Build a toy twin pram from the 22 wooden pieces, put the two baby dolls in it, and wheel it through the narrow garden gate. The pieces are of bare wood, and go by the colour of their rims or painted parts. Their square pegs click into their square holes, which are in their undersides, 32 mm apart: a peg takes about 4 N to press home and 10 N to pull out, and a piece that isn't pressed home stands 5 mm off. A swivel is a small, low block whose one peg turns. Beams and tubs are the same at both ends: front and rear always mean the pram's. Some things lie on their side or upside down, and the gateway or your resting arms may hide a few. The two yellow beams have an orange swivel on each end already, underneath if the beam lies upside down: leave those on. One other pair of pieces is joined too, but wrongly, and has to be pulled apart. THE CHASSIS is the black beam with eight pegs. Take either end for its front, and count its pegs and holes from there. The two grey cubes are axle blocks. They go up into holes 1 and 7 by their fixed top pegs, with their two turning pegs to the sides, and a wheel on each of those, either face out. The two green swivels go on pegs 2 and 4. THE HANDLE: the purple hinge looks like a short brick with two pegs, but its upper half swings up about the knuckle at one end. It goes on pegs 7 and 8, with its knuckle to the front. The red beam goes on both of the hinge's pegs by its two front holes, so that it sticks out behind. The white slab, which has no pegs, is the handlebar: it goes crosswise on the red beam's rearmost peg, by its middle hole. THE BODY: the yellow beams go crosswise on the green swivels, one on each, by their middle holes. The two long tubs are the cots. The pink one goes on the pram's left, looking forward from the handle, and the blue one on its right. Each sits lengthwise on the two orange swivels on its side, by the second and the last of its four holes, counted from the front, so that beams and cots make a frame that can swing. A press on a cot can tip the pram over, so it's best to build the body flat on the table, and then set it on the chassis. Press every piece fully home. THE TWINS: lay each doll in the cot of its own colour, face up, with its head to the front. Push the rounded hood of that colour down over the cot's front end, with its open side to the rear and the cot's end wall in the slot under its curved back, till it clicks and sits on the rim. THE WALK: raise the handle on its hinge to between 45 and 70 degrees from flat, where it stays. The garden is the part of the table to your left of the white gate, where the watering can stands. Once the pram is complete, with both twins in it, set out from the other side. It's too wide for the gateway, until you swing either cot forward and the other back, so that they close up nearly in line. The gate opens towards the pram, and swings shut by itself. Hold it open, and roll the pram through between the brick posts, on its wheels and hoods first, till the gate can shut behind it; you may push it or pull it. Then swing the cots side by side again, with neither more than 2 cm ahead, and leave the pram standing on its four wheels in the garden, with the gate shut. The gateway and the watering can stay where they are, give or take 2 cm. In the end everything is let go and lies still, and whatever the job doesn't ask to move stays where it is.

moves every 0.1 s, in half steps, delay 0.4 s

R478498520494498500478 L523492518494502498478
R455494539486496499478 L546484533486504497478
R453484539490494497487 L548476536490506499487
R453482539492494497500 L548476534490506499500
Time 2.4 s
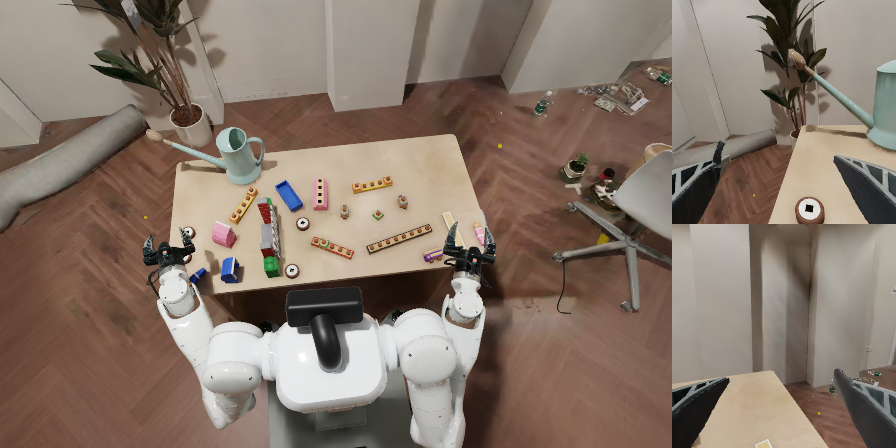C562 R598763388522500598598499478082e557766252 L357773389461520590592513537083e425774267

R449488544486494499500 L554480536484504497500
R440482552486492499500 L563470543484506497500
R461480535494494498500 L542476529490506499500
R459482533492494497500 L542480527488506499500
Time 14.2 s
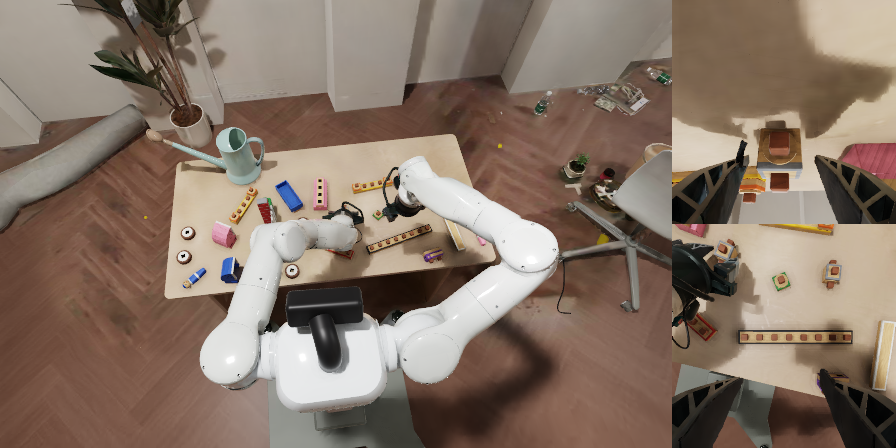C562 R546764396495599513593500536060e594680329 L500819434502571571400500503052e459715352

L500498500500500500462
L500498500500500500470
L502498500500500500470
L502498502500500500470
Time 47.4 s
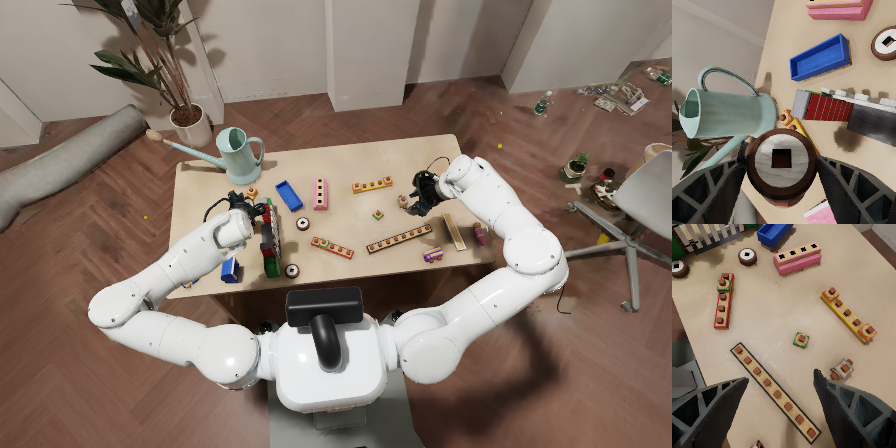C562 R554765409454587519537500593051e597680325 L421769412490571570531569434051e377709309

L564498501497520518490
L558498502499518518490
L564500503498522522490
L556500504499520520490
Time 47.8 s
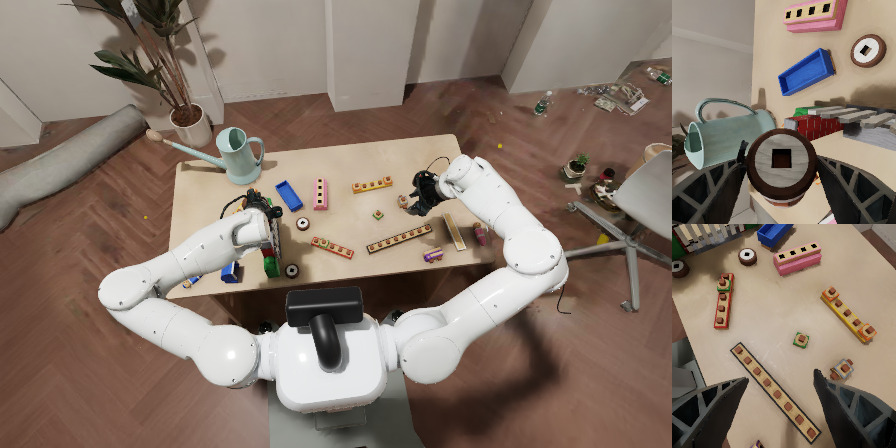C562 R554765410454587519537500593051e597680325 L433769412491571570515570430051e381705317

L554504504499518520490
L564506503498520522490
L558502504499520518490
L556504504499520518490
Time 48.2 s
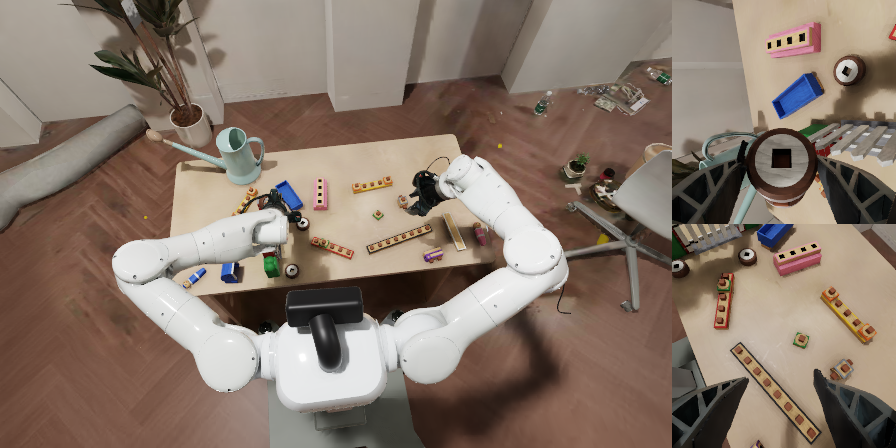C562 R554765410454587519537500593051e597680325 L448769412492572569493569428051e391693329

L562508504496520522490
L558508502497518518490
L556510506499518518490
L562516504498522522490e590470529
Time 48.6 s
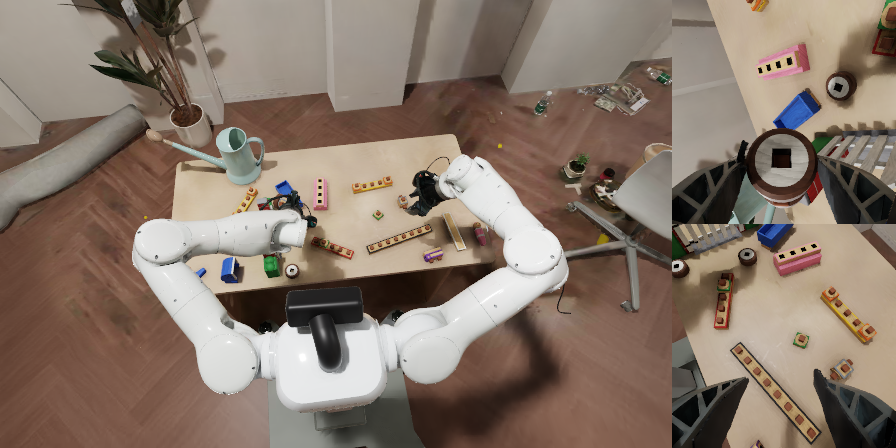C562 R554765410454587519537500593051e597680325 L459771412491572569474565429051e403686338

L558514502499520518490e585470520
L554514506499518518490
L560522504499520520490
L554518504499520518490
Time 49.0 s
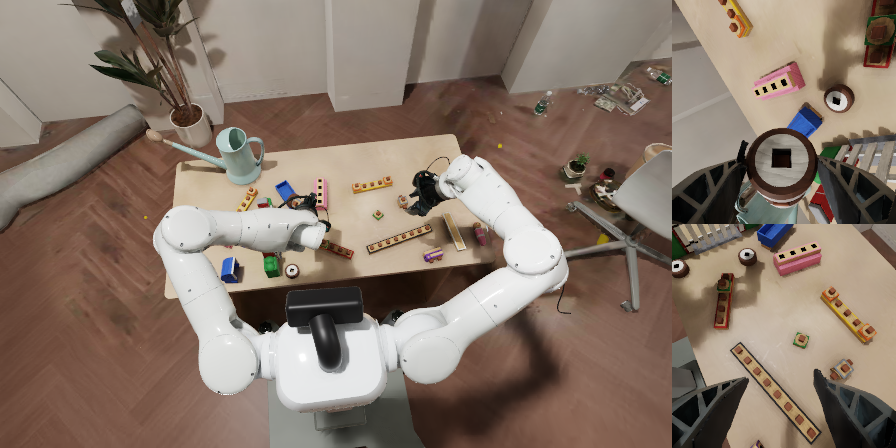C562 R554765410454587519537500593051e597680325 L472774412491573568455558432051e417682344

L550526504497518518490
L556532504496520522490
L552528502499518518490e584498500
L548532503499520518490e581504496
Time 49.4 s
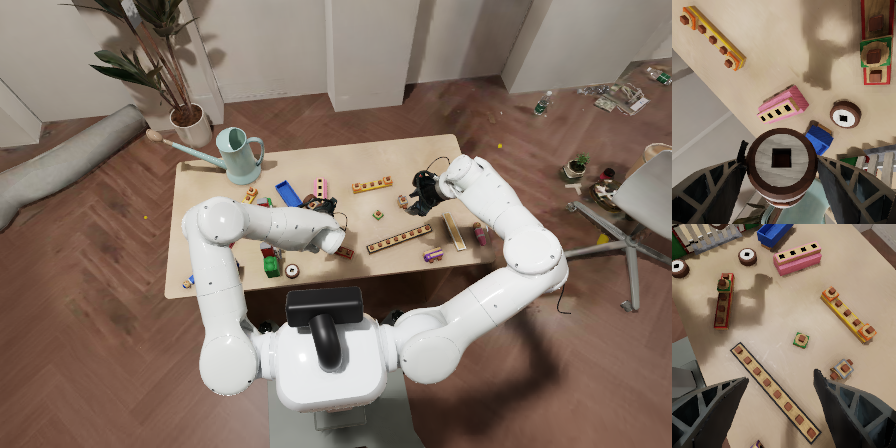C562 R554765410454587519537500593051e597680325 L482778412491572568439550438051e434679347

L550536506499522520490
L544532503499518518490
L544536503497518518490
L550544504497522520490
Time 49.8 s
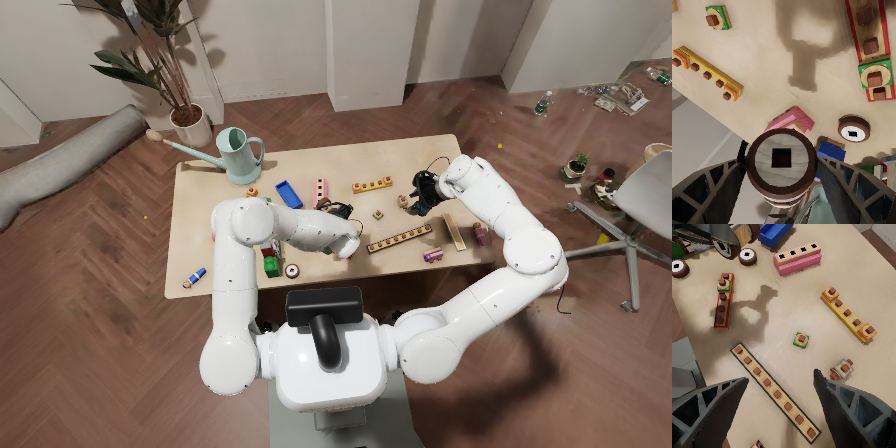C562 R554765410454587519537500593051e597680325 L492785412490573568426540446051e449680348

L544538501499518516490
L540538501499518518490e534546502
L546544503496522522490e532556502
L544542499495516516490
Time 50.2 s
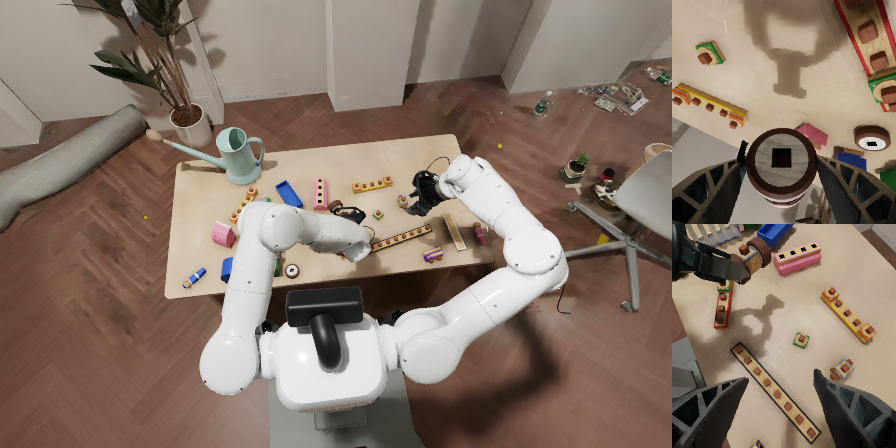C562 R554765410454587519537500593051e597680325 L500792412490573568415529455051e461683348

L538540501497516514490
L532540504499516516490
L528538500497516514490e508552503
L522526502499512510490e491546509
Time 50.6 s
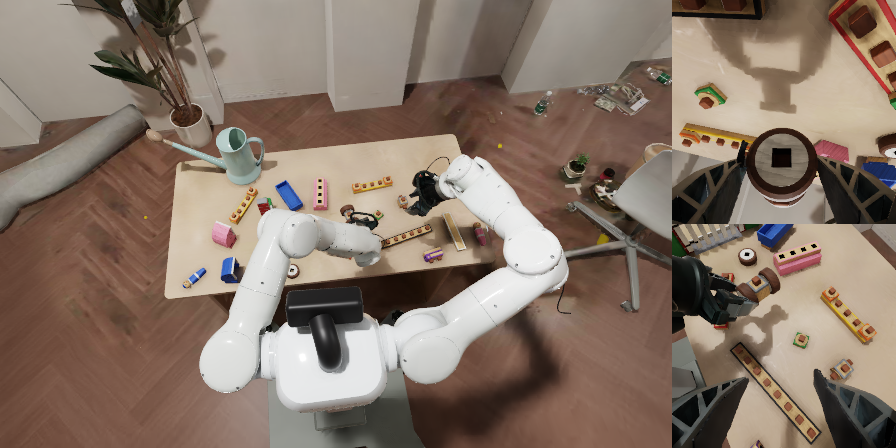C562 R554765410454587519537500593051e597680325 L510801412489573567406515469051e470693347

L510526501498504504490
L508524499498504502490
L504520500
L504516500500502502490e481532509
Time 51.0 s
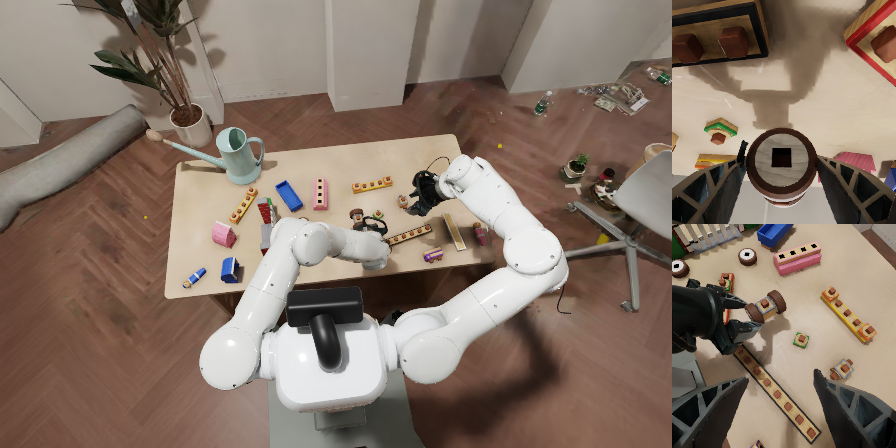C562 R554765410454587519537500593051e597680325 L515808412489573568402505479051e475701347

L504514500500502504490e477536510
L500518498
L504516500498502500490
L502512502
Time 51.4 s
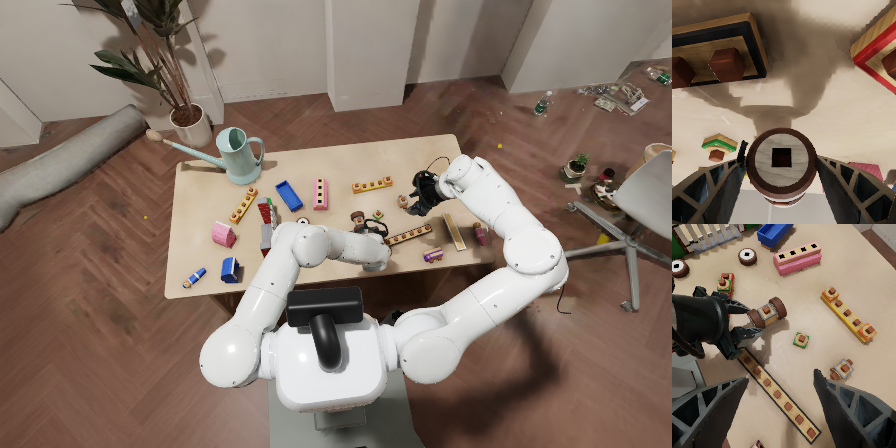C562 R554765410454587519537500593051e597680325 L516812412489573568402503481051e474706347

L500506502e486516505
Le486514505
hold
hold
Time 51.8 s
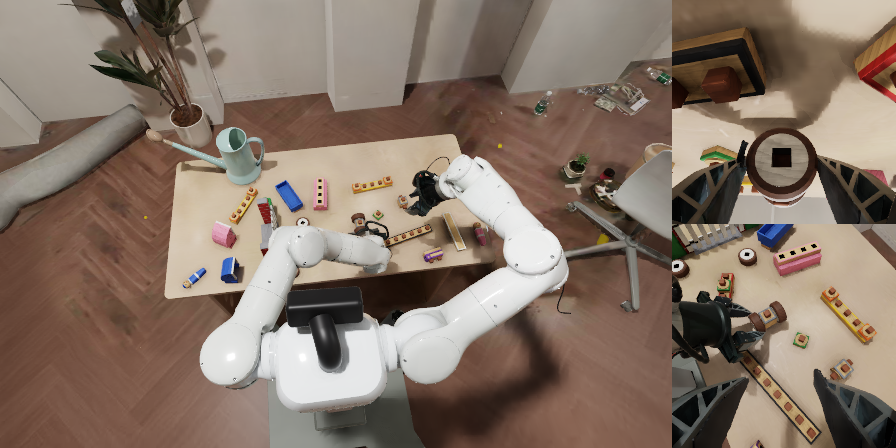C562 R554765410454587519537500593051e597680325 L516816412489573567402501482051e471711348

hold
hold
L500500502502500502490
L500502504504502502490
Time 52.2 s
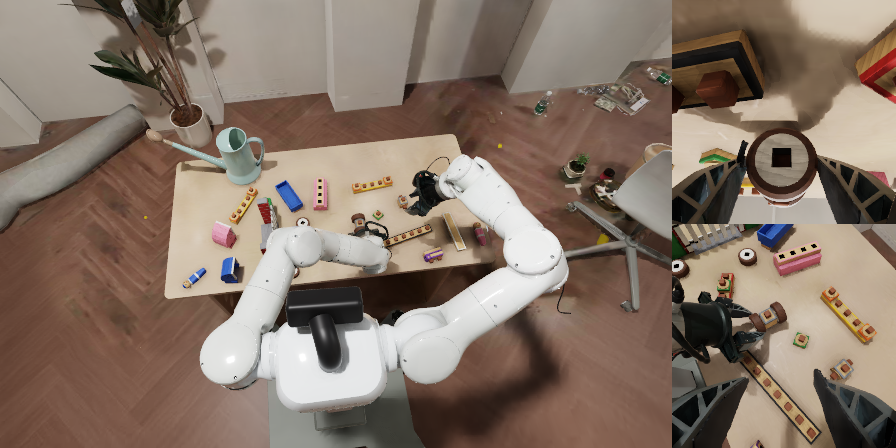C562 R554765410454587519537500593051e597680325 L516816412489573567402501483051e470713349

L502506502
L502506500e484522503
L502504500e480526505
L500508496
L502506498
L500506500
